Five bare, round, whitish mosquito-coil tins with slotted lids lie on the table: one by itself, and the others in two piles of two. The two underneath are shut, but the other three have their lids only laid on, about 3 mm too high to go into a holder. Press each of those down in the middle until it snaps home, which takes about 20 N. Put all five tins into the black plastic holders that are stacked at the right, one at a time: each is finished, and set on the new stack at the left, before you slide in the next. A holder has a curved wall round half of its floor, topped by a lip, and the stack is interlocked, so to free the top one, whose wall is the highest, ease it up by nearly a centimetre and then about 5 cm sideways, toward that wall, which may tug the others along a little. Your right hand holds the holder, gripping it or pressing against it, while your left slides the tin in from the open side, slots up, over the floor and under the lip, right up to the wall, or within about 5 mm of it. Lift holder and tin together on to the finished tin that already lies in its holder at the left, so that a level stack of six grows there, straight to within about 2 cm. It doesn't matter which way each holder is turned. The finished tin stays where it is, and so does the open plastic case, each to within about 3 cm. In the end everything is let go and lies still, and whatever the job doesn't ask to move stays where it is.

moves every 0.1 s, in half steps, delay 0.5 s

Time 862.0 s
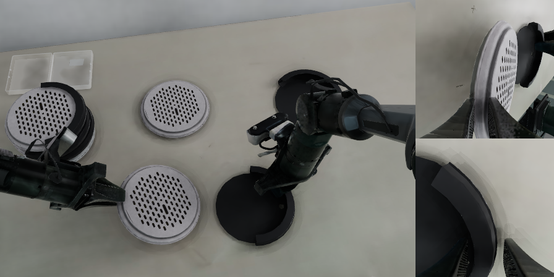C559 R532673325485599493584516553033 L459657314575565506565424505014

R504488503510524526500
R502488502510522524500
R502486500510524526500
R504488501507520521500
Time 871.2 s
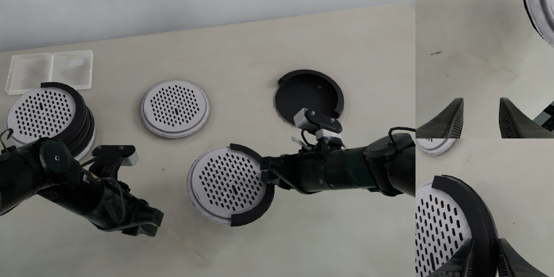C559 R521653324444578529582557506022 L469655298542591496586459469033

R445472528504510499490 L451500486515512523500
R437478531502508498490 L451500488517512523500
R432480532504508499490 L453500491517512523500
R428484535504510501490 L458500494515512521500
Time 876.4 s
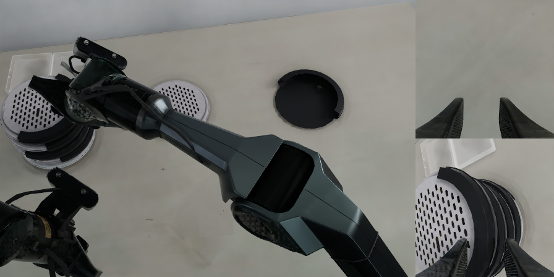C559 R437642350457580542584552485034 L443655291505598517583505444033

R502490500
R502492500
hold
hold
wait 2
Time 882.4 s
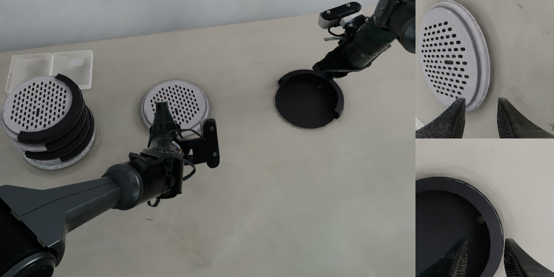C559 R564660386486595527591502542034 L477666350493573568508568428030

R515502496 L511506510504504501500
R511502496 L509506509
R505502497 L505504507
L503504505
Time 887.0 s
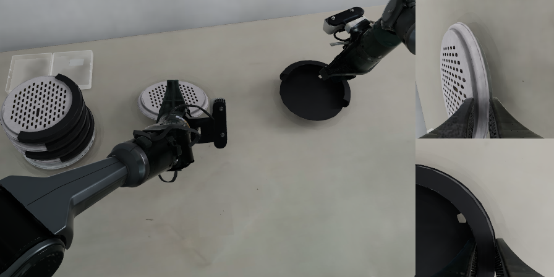C559 R566664388483595526588503547017 L480661358495573568502568427015

hold
hold
hold
hold
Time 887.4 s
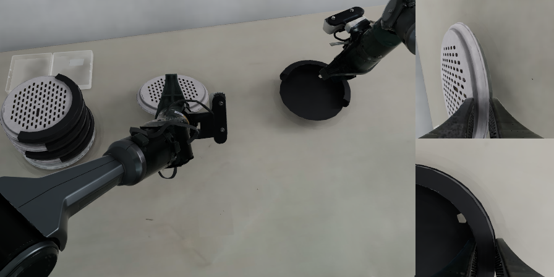C559 R566664388483595526588503547017 L480656359496571570504570429015

hold
hold
R479502491 L478500484495514503490
R458504483 L458496473491530505490
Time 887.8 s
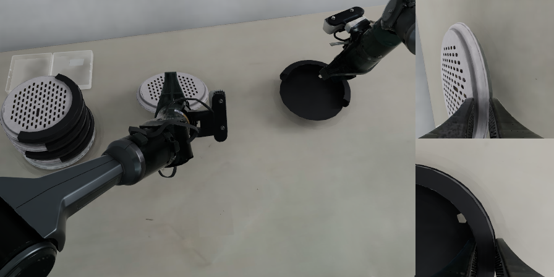C559 R566664388483595526588503547017 L480656359496571571504571429015

R435506474 L447492462493540503490
R419508471 L450488458496544499490
R429508475 L468492461496536497490
R429506473 L472492455500538498490
R430506471 L472492447503538496490
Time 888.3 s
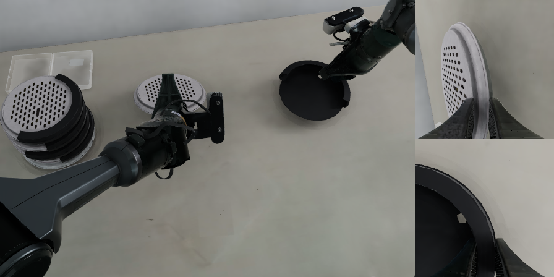C559 R564664387483595525588503547017 L476656356497572569499569428015

R435506474 L475492450503534494490
R431506473 L476492446507536495490
R426508470 L475492439509538493490
R433506474502504500490 L481492442509536493490
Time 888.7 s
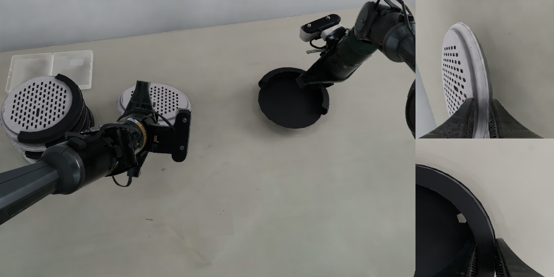C559 R552665382483595525588504547017 L467654350510575566482566427015

R435508474 L481500438511534494490
R437506474 L484506433511530492490
R434506472 L481510426511530492490
R454504481 L491504452509520491490
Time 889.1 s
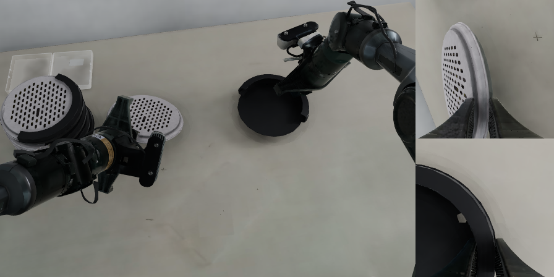C559 R540665378483595525588503547017 L460653340524574563471567432015

R449506478 L495506457507516491490
R439506474 L493510450507516491490
R439506474 L493512450505516491490
R430506469500500502490 L495510455505512491490
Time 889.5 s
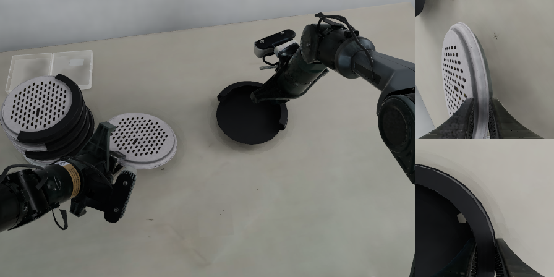C559 R529666373484595525589503546017 L455655328536571560460570441015

R430508469 L498504461507510491490
R447508476 L503498470507510493490
R453508479 L501496478507506493490
R458510481 L501494482507504491490
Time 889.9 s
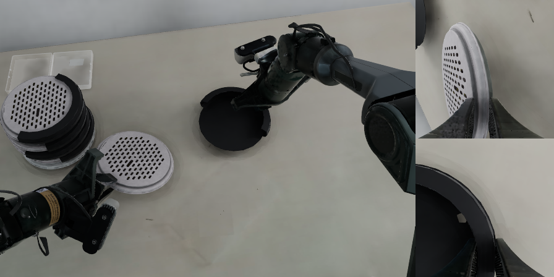C559 R519667369484595526589503546017 L452658318544569557457572446015

R470512487 L502494486505504493490
R475520492 L505492495505500493490
R481528495502502500490 L506492503505500495490
R486524498 L506492503503500494490
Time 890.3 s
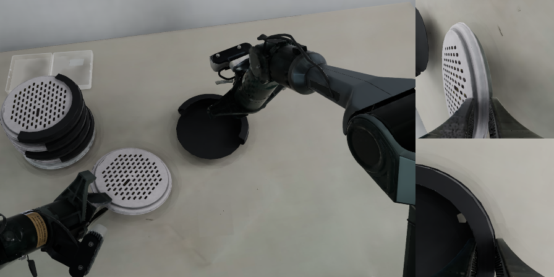C559 R510667365483595525589503546017 L451659313547568556455573449015

R492526497 L506492503503500494490
R497530495 L506492503503498494490
R499528494 L506494503503500494490
R499524494 L504498503
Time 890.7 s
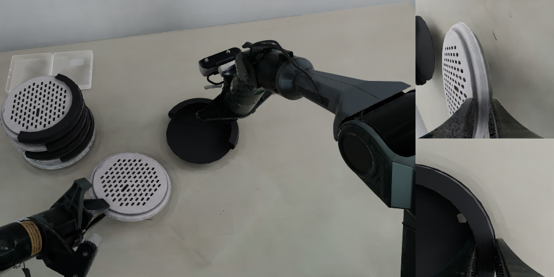C559 R506668364484595526589503545017 L451659310549567556455574451015

R499518494
R499516494498498498517
R501516494498498498517 L498504498
R499516494498498498513 L498504498
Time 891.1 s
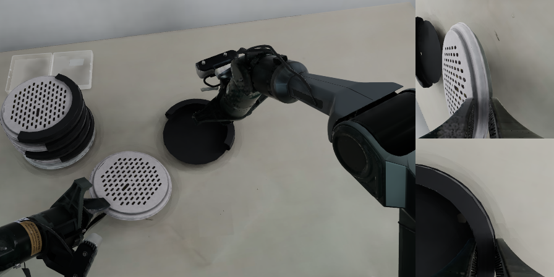C559 R505670364484595527590503544017 L452658311550566557456576451015

R501514494 L498504498
R501510496
R502506498
R502500500494500513500
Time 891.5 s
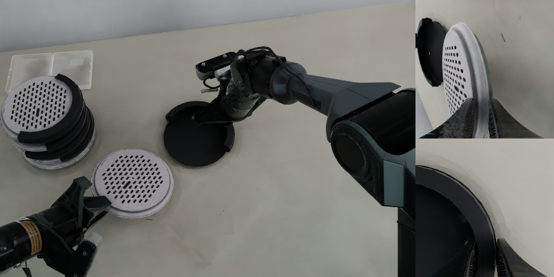C559 R505670364484595527590503544032 L452658311551564558457577452015

R504498501490502527500
R504496503486502536500
R505492505488502541500
R503488507488502541500
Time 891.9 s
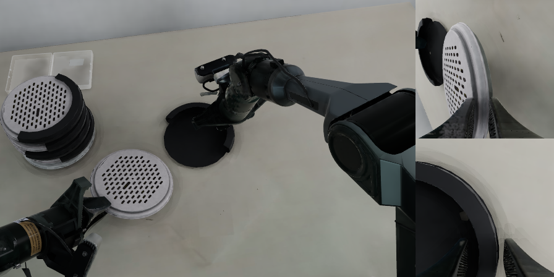C559 R505672363484595526589502545033 L452658311551564557457577452015

R501488506488502541500
R502488502486500540500
R500492498483500542500
R501494496483500542500
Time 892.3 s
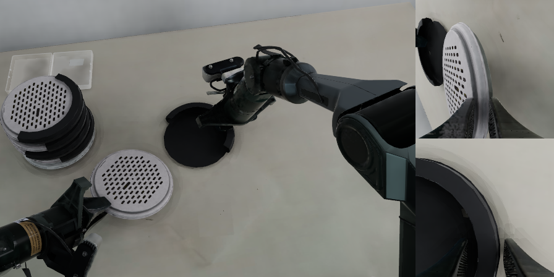C559 R505672363467592519588522543033 L452658311551565557457576452015

R499492496483498544500
R497492495489498531500
R496490497495498517500
R496490499498498510500
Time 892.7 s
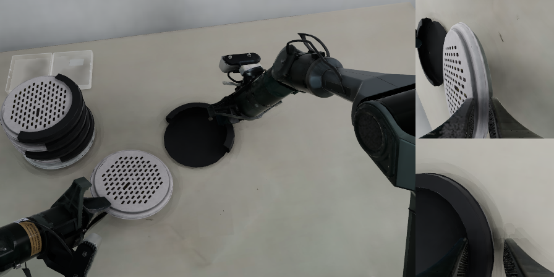C559 R506671365448584515581543539033 L452658311550565557457576452015

R496492497499498506500
R496492497499498506500
R498492500
R498494500
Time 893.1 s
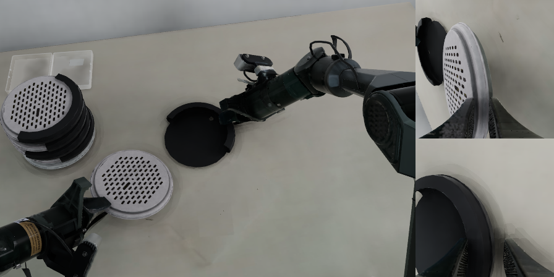C559 R506671364437577510575556536033 L452658311550565557457576452015

R500496500
hold
hold
hold
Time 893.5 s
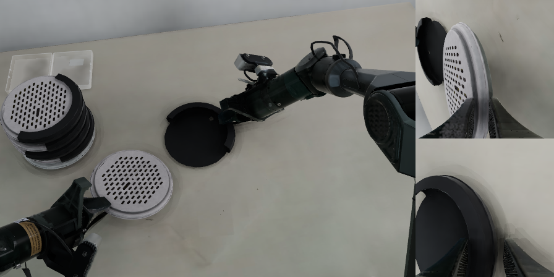C559 R506671364436576510574557536033 L452658311550565557457576452015

hold
R499498504500494500500 L524504516500494500490
R499496508500488500500 L550506532500490500490
R499496508500486500500 L568506547500488500490
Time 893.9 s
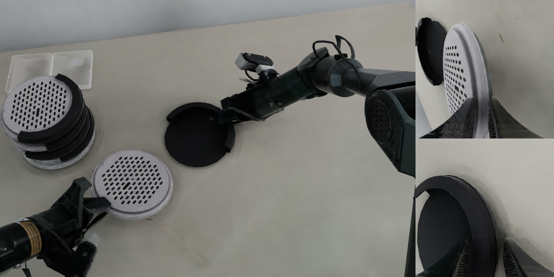C559 R506670364435576509573558536033 L452658311550565557457576452015

R501496506500486498500 L572502556502486498490
R501498504501488496500 L569502553502488498490
R500500502501492496500 L564500556502492500490
R498500500 L561500564
R496500497 L550498554
R496500499 L543506549
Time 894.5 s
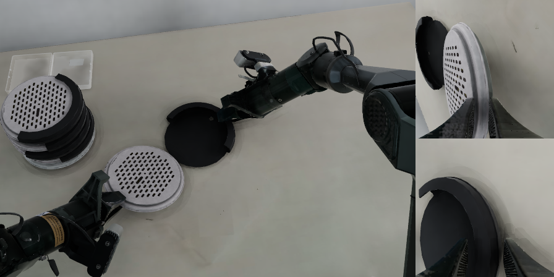C559 R505670365434575505569559541033 L462660318546565560461576448014

L540516545
R498500500 L531530533502500500514
R498500500 L520544517502500502505
R498500500 L503538494500502502516
